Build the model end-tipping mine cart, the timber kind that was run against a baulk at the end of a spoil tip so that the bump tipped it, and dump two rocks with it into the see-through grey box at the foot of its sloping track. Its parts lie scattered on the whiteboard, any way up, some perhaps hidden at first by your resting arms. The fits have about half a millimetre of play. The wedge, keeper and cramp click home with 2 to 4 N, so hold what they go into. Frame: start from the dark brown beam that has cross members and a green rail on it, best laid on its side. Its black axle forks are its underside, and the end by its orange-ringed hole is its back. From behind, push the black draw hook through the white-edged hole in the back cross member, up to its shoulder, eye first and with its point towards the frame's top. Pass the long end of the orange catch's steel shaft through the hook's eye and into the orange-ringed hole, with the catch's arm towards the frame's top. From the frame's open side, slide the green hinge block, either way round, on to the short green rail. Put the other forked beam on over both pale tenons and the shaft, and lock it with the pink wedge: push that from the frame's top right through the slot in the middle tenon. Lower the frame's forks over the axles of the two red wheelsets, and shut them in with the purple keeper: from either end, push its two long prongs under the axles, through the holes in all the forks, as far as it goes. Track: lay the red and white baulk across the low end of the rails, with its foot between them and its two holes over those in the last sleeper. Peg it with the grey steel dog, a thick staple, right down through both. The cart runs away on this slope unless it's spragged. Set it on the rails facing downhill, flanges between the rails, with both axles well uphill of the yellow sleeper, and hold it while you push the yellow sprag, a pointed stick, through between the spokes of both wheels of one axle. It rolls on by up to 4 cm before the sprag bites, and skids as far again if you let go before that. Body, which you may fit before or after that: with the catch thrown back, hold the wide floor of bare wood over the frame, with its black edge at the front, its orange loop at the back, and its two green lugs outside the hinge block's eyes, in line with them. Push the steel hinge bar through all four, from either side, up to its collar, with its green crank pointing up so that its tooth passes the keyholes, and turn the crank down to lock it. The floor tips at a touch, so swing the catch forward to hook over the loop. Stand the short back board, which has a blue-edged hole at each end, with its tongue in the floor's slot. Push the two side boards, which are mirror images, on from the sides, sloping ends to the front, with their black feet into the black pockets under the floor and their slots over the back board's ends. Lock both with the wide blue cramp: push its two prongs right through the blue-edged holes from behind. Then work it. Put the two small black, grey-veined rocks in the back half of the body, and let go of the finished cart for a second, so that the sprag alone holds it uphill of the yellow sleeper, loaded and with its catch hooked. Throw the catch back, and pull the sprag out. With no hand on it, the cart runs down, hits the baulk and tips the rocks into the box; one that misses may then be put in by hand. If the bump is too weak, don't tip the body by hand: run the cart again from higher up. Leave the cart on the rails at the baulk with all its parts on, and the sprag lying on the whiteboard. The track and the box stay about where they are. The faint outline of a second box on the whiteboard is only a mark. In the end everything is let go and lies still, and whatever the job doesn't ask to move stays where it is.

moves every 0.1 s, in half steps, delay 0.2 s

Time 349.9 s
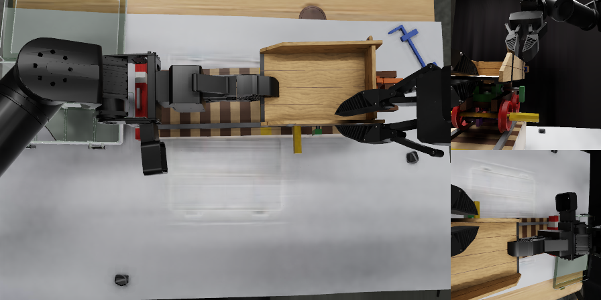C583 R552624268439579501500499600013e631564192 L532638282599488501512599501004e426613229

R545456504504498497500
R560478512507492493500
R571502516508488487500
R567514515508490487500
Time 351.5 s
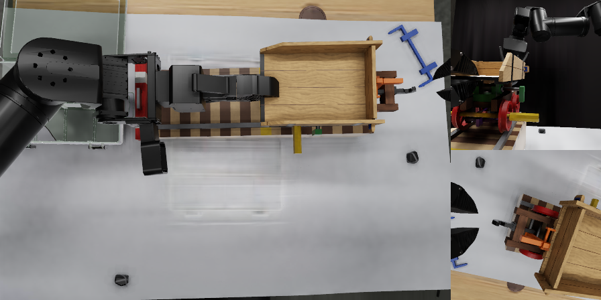C583 R597638285474596503467488594018e628570200 L532638282599488501512599501004e426613229

R547546534500490482500e477538541
R543550534500490484500
R541550533500490484500
R541548533500492484500
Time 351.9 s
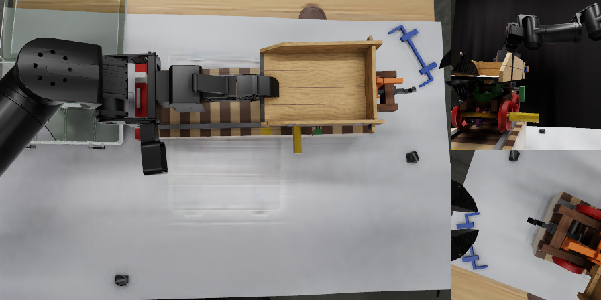C583 R606648292487599502458492590021e624575208 L532638282599488501512599501004e426613229

R532542530498494486500
R527536522498496488500
R521530519499496492500
R514520510
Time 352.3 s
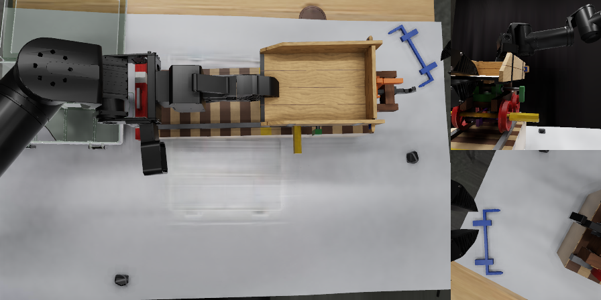C583 R613656298497600502452497588021e619579216 L532638282599488501512599501004e426613229

R509518507499500496500
R509520507
R505522505
R506518503498498498500
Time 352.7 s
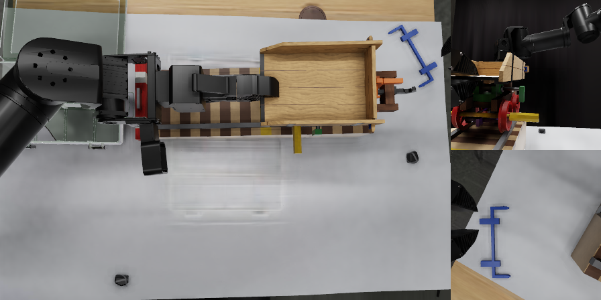C583 R615660301500600502452498587021e615581220 L532638282599488501512599501004e426613229

R506514503
R505514503
R506516503500500498500
R504514501
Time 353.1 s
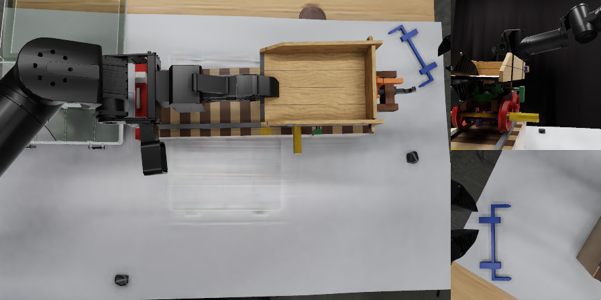C583 R616663302500600501451499587021e613582222 L532638282599488501512599501004e426613229

R500506500
hold
hold
hold
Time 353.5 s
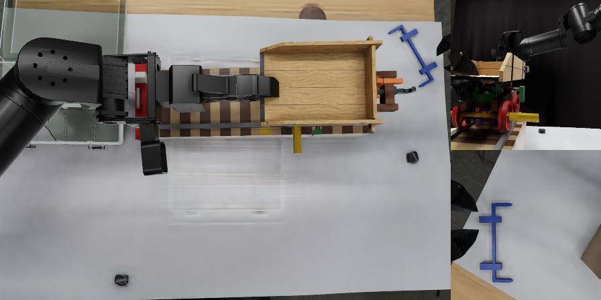C583 R617664302501600501451499587021e612582223 L532638282599488501512599501004e426613229

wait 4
R502516498
R502528498502500498500
R499530496
R497518496
R500514498
R502518498
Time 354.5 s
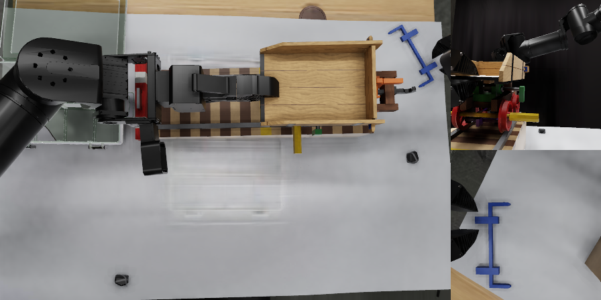C583 R617668302502600502451499587021e611583223 L532638282599488501512599501004e426613229

R500520498
R499520496
R500518498
R501512496
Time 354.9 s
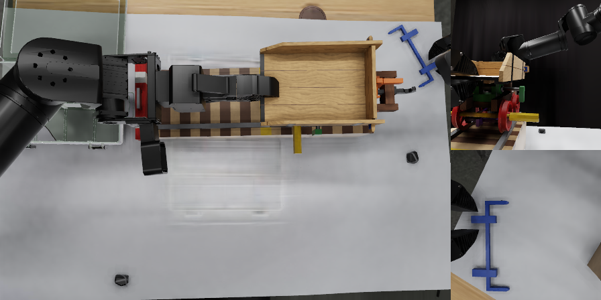C583 R617671302502600502451499587021e610584224 L532638282599488501512599501004e426613229

R500508498
R500508498
R500508498500502500477
R500504498500502500477
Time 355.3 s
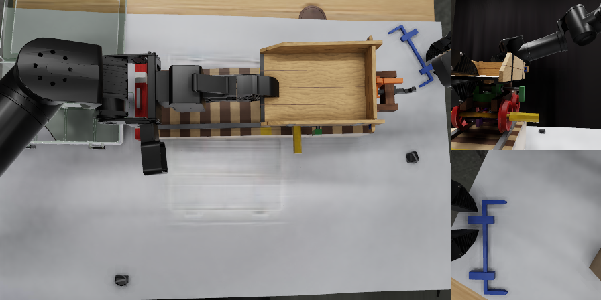C583 R617673302502600502451499587021e610585225 L532638282599488501512599501004e426613229

R500504498500500500484
R500502498500500500491
R500502498500500500491
R500502498500500500491
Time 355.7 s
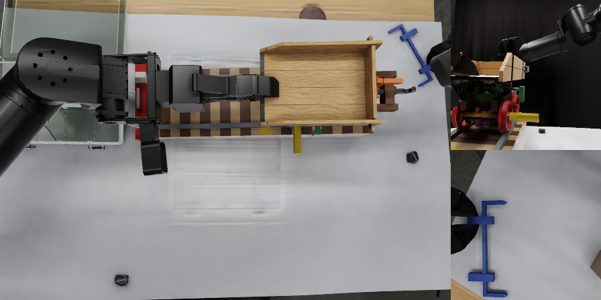C583 R617673302502600502451499587009e610585225 L532638282599488501512599501004e426613229

hold
hold
R502502498
R502502498
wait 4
R500488498
R500474498
R494452501498504502491
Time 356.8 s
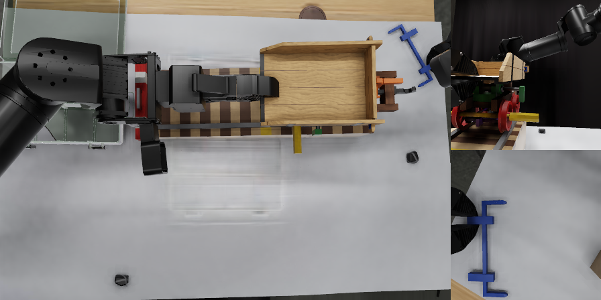C583 R617673302503600502451500587009e610584224 L532638282599488501512599501004e426613229

R488436504496508503491
R478420503490518503491
R469412496487526506491
R462412489487528506491
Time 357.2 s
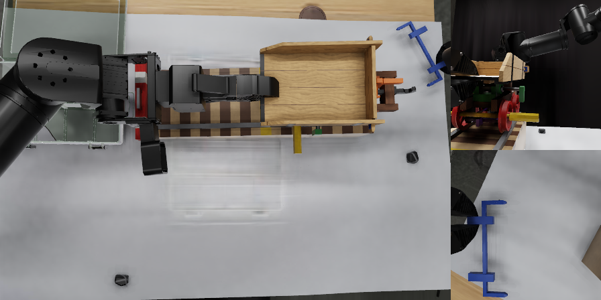C583 R616662300502600496459505591009e613582222 L532638282599488501512599501004e426613229

R463412483486528504491
R456412474490526499491
R453410468494526497491
R450416456497522496491
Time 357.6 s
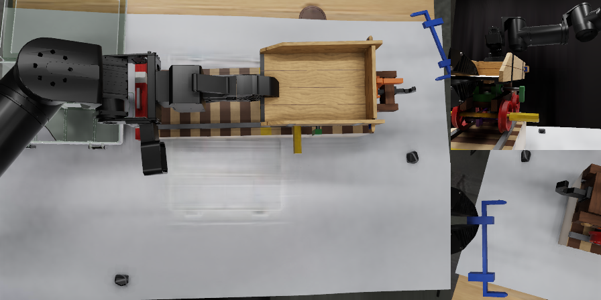C583 R609645295498599485480515597009e617578218 L532638282599488501512599501004e426613229

R449420453503518494491
R444430443511510488491e534456453
R439438438516506486491e532456451
R444464443516500486491
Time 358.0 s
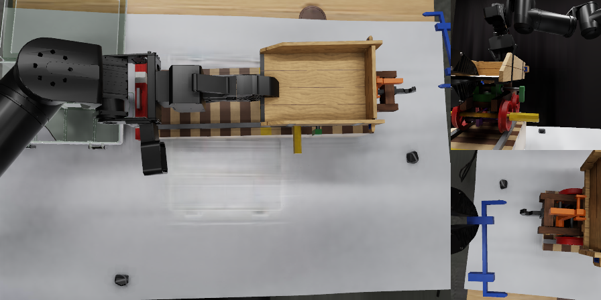C583 R599630285500599486496514599009e623573211 L532638282599488501512599501004e426613229

R448486461515496490491
R457498470511496492491
R466500474507496495491
R477500483
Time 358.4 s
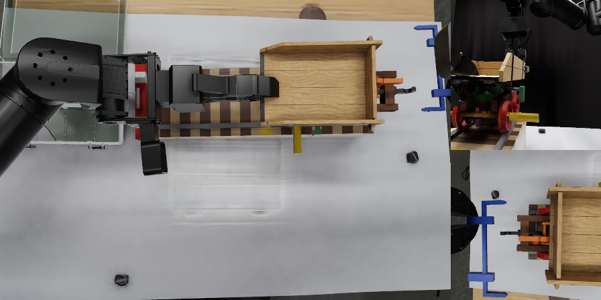C583 R589625276509600498497503600009e626568205 L532638282599488501512599501004e426613229

R483504492502498498491e501486504
R483508494e499486508
R483504496
R482504498502498500491
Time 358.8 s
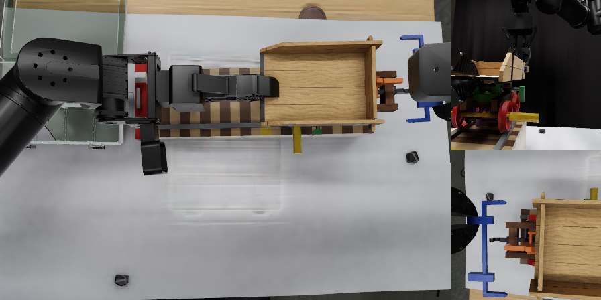C583 R586626274511599499497502600009e627567205 L532638282599488501512599501004e426613229

R484504500
R484504498502500500491
R484506498
R487504496e499486506
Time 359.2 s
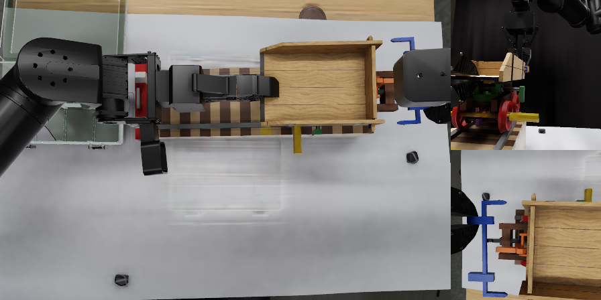C583 R584626274511599500497500600009e626567206 L532638282599488501512599501004e426613229

R494502497e501484504
R498496502
hold
hold
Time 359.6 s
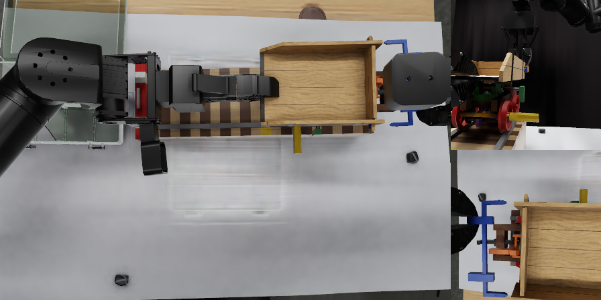C583 R582627273511599500497501600009e626565207 L532638282599488501512599501004e426613229

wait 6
R498502500
R496506501500500502491
R492506501
R492506499
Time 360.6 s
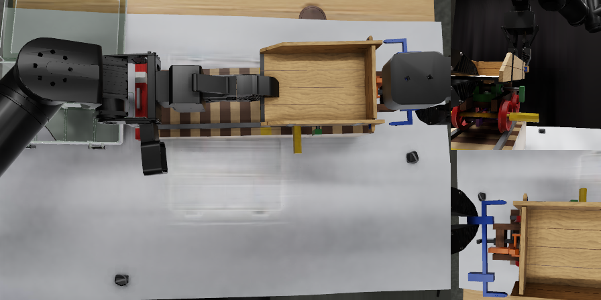C583 R581628274510599500496500600009e625566208 L532638282599488501512599501004e426613229

R492504497
R493504495500498502491e500486500
R493504495500500502491e500482502
R498498498500506500491
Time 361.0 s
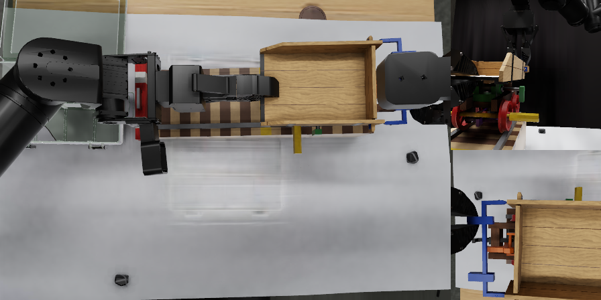C583 R579629273509600500496500600009e625565209 L532638282599488501512599501004e426613229

R494500497500508498491
R489502495500506500491
R494500497
hold
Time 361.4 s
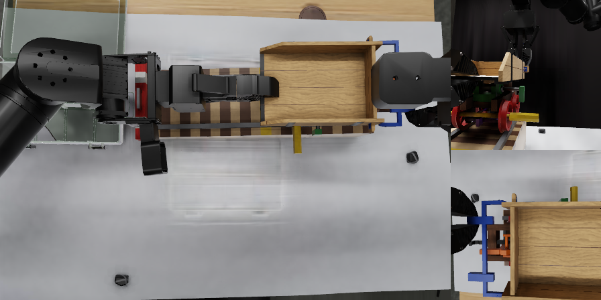C583 R578629272509600500500500600009e625564210 L532638282599488501512599501004e426613229

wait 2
R498498500
hold
R494500501
R490502501
R490502499
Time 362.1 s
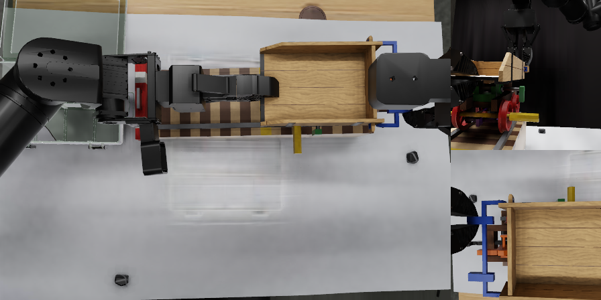C583 R577629272509600500501500600009e624563210 L532638282599488501512599501004e426613229

R492502499e495482511
R494502501e497482508
hold
hold
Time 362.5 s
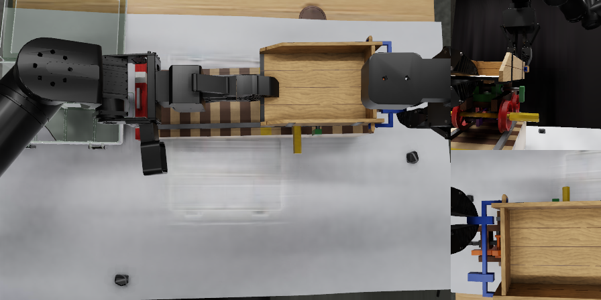C583 R576629272509600500501500600009e624562211 L532638282599488501512599501004e426613229

hold
hold
R496500501
R492502499498502498491
R490502499
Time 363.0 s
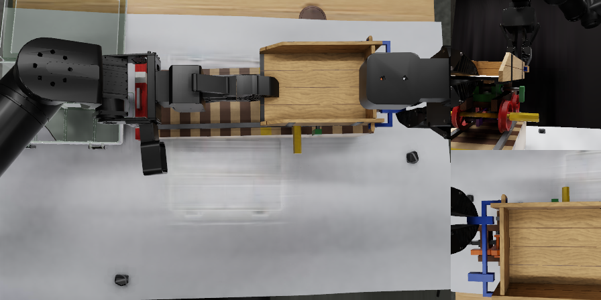C583 R575629272509600500501500600009e623562212 L532638282599488501512599501004e426613229

R490502499
R488502500
R486502500e492482513
R492502499e493480509
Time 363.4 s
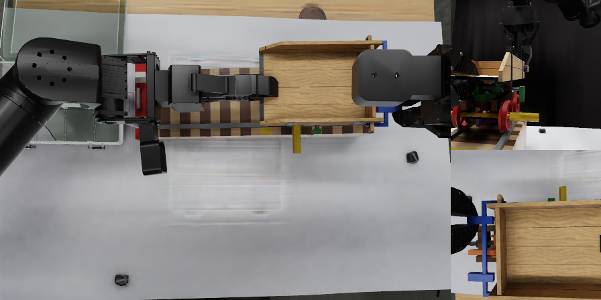C583 R573629273510600499502500600009e622561214 L532638282599488501512599501004e426613229

hold
hold
hold
hold
